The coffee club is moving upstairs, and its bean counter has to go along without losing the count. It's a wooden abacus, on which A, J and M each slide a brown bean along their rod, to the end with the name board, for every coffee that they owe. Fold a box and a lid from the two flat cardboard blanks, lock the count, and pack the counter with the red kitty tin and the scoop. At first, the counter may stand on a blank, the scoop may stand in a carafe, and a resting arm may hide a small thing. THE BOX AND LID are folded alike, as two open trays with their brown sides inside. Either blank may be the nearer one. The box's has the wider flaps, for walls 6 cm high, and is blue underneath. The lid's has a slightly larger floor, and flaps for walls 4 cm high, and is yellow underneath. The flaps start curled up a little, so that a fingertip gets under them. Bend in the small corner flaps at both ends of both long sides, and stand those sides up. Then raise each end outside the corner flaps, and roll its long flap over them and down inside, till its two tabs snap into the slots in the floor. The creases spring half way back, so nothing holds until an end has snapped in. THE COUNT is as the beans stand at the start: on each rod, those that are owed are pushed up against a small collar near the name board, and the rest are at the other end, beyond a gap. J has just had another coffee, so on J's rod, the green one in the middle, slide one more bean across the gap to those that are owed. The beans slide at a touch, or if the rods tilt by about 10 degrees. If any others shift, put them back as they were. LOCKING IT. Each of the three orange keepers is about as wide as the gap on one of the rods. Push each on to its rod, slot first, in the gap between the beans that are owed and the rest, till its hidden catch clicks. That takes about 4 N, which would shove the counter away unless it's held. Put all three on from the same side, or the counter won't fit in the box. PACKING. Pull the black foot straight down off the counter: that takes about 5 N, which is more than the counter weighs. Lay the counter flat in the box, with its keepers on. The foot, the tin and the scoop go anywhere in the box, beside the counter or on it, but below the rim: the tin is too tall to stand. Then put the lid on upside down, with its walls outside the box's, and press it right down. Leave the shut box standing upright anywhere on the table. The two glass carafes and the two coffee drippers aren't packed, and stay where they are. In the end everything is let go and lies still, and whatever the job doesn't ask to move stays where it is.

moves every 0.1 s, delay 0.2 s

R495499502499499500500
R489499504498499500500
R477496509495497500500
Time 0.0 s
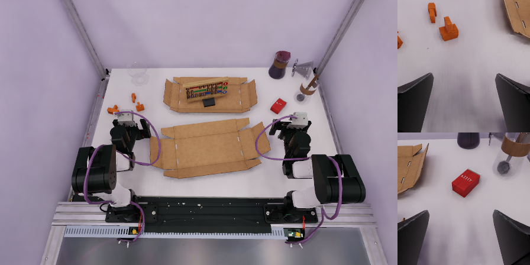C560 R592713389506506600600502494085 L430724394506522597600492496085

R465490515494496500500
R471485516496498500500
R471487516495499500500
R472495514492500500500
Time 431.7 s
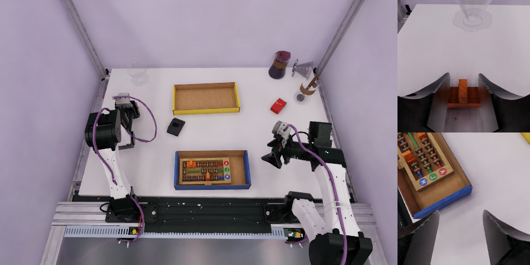C560 R559700347422548540548504588058 L414731427495506600600500505038

L497495500503499501500
L498495500503499501500
L498496500
L498494499494499500500
L498491497486499499500
L498487495478499499500
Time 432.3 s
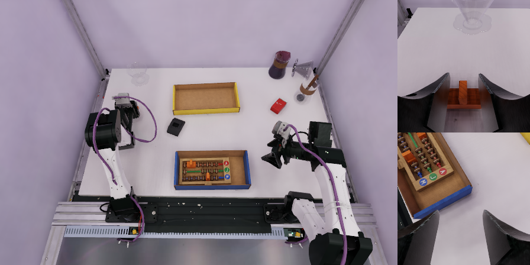C560 R559700347422548540548504588058 L414730427495504600600500505038

L498478495476499499500
L498480497474499500500
L498492496471499500500
L498507491467499500500
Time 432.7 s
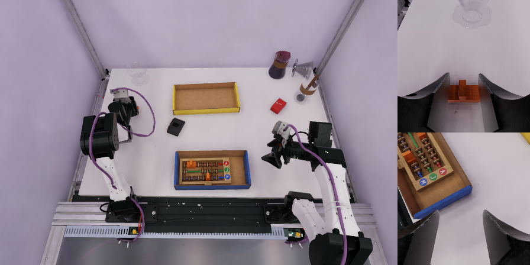C560 R559700347422548540548504588058 L414723427495521598600499506038

L500513487466500499500
L501510486466500499500
L502503486468501500500
L502500487469501500500
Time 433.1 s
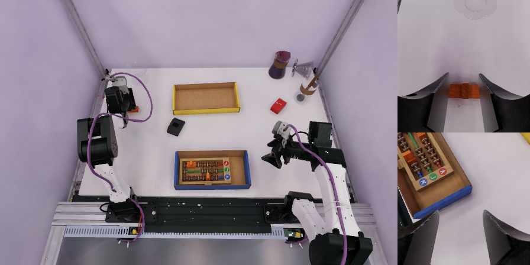C560 R559700347422548540548504588058 L413726427494547588600499507038

L503503485468501500500
L503511482466501500500
L503518478464501499500
L503517475463501499500
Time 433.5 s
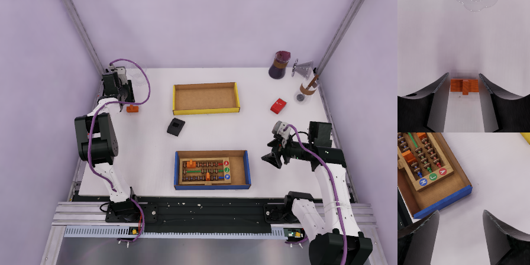C560 R559700347422548540548504588058 L413721429495565576600499507038

L503512475464501499500
L503508474465502499500
L504506472465502499500
L504506471472502499500
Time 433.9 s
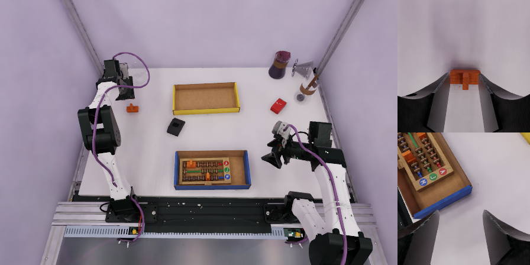C560 R559700347422548540548504588058 L413724429496583556600499508038

L504506470479502500500
L505505469484502500500
L503499478490502501500
L502497486494502501500
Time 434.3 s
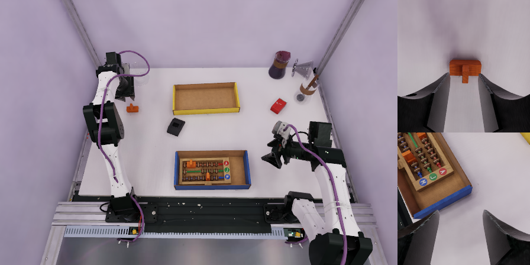C560 R559700347422548540548504588058 L414726425498592539600499508038

L502496491496502501500
L502495492496502501500
L501495492496502501500
L501495493497502501500
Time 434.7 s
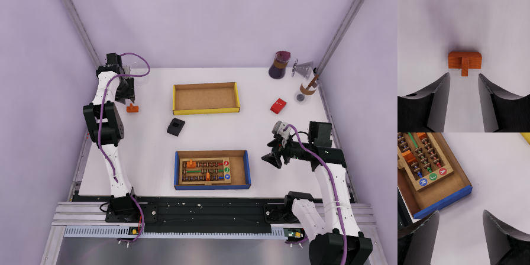C560 R559700347422548540548504588058 L414726423498593537600499508038

L501495494497502501500
L501495494497502501500
L501495494497502501500
L501495494497502501500
L501495494497502501500
L501495494497502501500
L501496495498502501500
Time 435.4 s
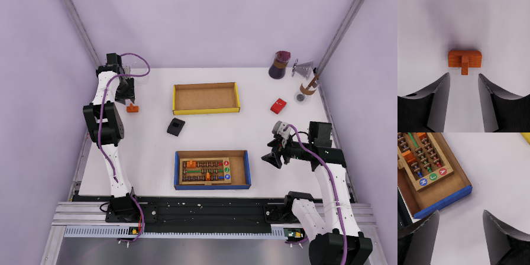C560 R559700347422548540548504588058 L414726423498593536600499508038

L501499495
L501501496
L501501497
L500501498
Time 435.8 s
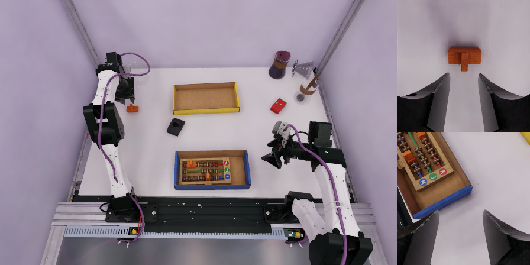C560 R559700347422548540548504588058 L414725422498594535600500506038

L500500498
L500500498
L501500498
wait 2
L500508498
L500515499
L500520500499501500500
L499522502
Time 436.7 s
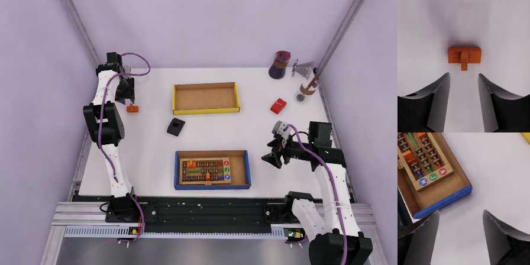C560 R559700347422548540548504588058 L414726422498594534600500506038

L499520506
L499522506
L499519504
L500515502
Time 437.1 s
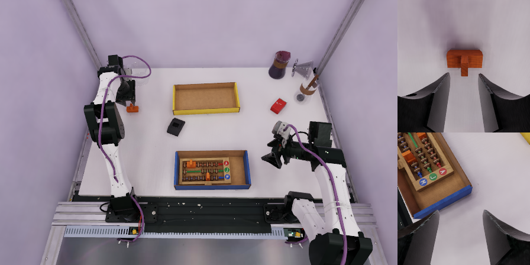C560 R559700347422548540548504588058 L414730422498594534600500505038

L500510501
L500508501
L500507500500500500488
L500507500500500500488
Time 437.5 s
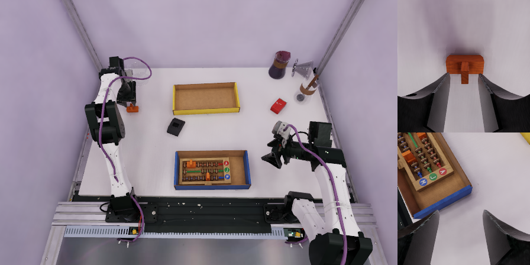C560 R559700347422548540548504588058 L414732423498594534600501505038

L500507500500500500490
L500507499
L500507499
L500507499
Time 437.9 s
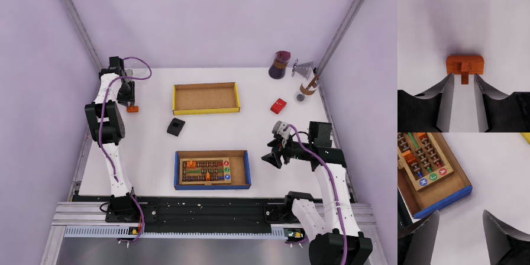C560 R559700347422548540548504588058 L414732423498594534600501505026

L500507499500500500487
L500507499500500500487
L500505499500500500491
L500502501
L500502501
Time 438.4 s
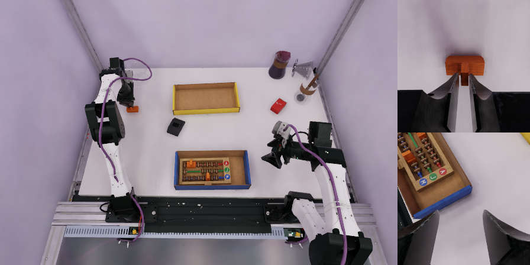C560 R559700347422548540548504588058 L414733423498594534600500505013

L500502501
L500502500500500500487
L500502501501500500487
L500502501501500500492
L500502500500500500492
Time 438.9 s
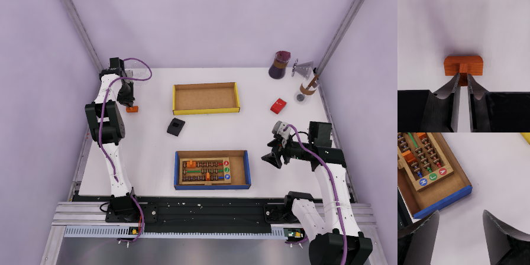C560 R559700347422548540548504588058 L414733423498594534600501505009

L500502500500500500492
L503486497
L506471493
L512458488
L516447484
L523450476
L528452469504499500492
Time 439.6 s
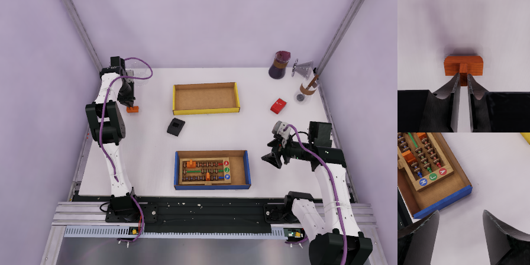C560 R559700347422548540548504588058 L416730421498595531600501503010

L529461467505498500492
L530472465504498500492
L529481469504497500492
L529486470504496499492
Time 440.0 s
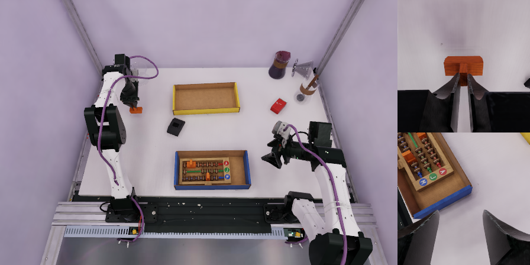C560 R559700347422548540548504588058 L426720411499595531600501501010

L520487480504496499492
L521485481505496499492
L522484479506496500492
L527486470505496500492
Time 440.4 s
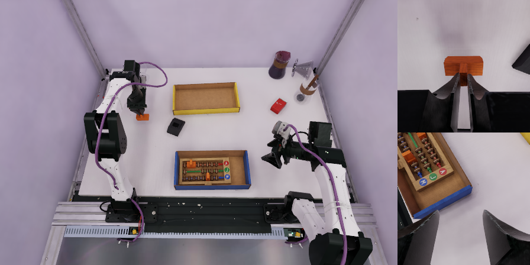C560 R559700347422548540548504588058 L434719402499595530600501500010

L523485477505496499492
L523484480506496499492
L522487479505495499492
L525491470504495500492
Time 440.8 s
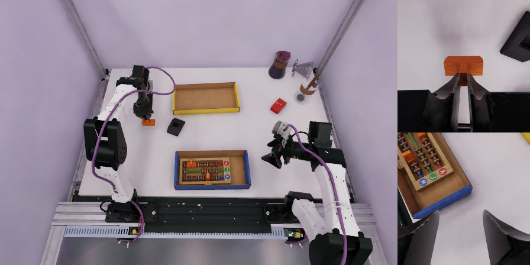C560 R559700347422548540548504588058 L443717394499595531600502498010

L521490476504496499492
L522488476504495499492
L521488476504494499492
L524491469503494500492
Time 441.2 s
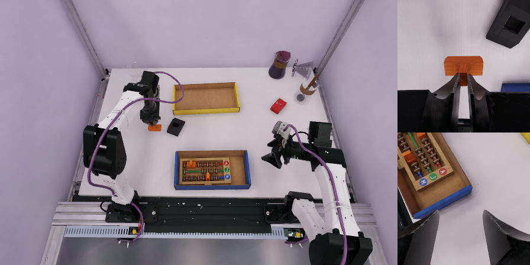C560 R559700347422548540548504588058 L451716386499595532600502498010

L520492474503496499492
L520491473502495499492
L518492471502494499492
L522494465501494500492
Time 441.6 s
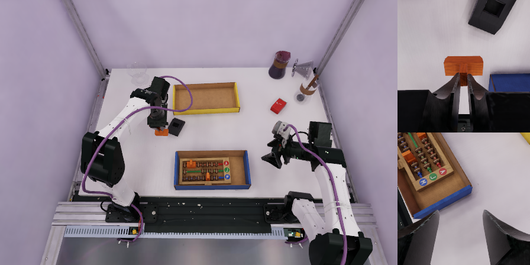C560 R559700347422548540548504588058 L459714378500594534600501497010

L518495470500495500492
L518494471501494500492
L516496471501493501492
L520497464500494501492
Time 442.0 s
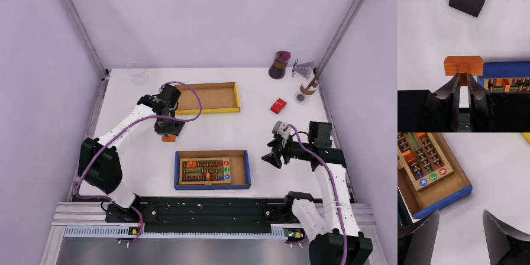C560 R559700347422548540548504588058 L467713370500594534600501497010

L516496470500495501492
L514497471501494500492
L514499471501492501492
L518499465501493501492
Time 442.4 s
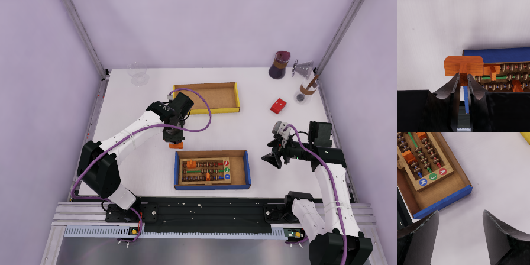C560 R559700347422548540548504588058 L475713362500594534600501496010

L515498472501494501492
L513499473501493501492
L511499474501492501492
L514500472501493501492
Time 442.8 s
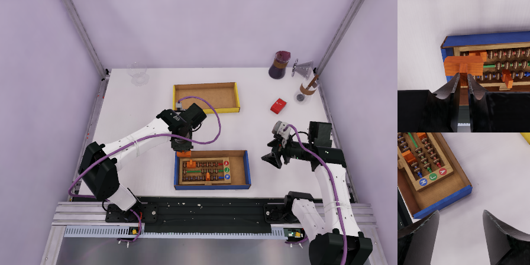C560 R559700347422548540548504588058 L483713353500594534600502496010

L513500475501494501492
L507505482501494501492
L503509489501493502492
L501512491501494503492
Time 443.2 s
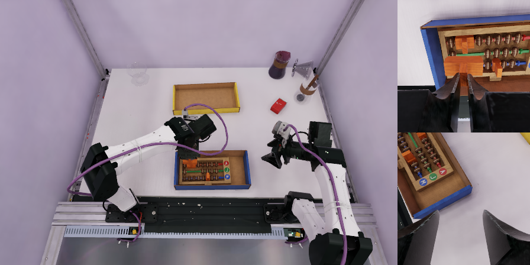C560 R559700347422548540548504588058 L489713345501594535600501496010

L500512493501495503492
L498513495501495503492
L498512498501495502492
L498513499501496502492
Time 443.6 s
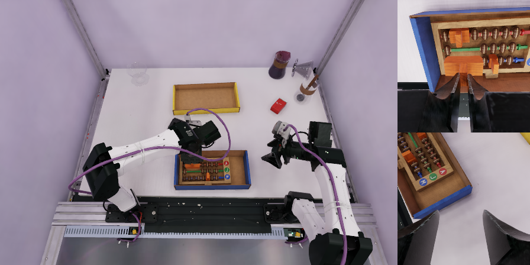C560 R559700347422548540548504588058 L491715341499594534600502498010

L498513499501496502492
L498513499502497502492
L498512499502497501492
L498509501502497501492
